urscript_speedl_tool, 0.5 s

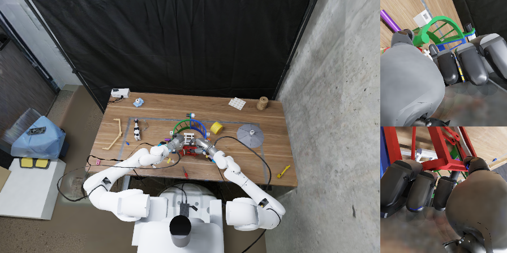R 10 1244 578, -53 85 0, 0 0 -100, 15, tips -69 -150 228, -67 -173 228, -31 -138 134, -12 -143 127, 7 -146 125. L -100 1226 636, -38 51 78, 91 2 42, 35, tips -54 148 220, -53 193 221, -18 147 127, 0 153 117, 17 159 112. Camera 1378, 1 86 51, 100 -1 0

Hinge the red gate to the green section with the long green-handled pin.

speedl(in_tool([0.004, 0.000, 0.001, 0.00, 0.01, 0.01]), a=5) # right
rq_move(150) # right
set_thumb([-0.011, 0.019, 0.005]) # right
set_index([-0.007, -0.022, 0.005]) # right
set_middle([0.000, 0.000, 0.000]) # right
set_ring([0.000, 0.000, 0.000]) # right
set_little([0.000, 0.000, 0.000]) # right
speedl(in_tool([0.000, 0.000, 0.000, 0.00, 0.00, 0.00]), a=5) # left
rq_move(155) # left
set_thumb([0.000, 0.000, 0.000]) # left
set_index([0.000, 0.000, 0.000]) # left
set_middle([0.000, 0.000, 0.000]) # left
set_ring([0.000, 0.000, 0.000]) # left
set_little([0.000, 0.000, 0.000]) # left
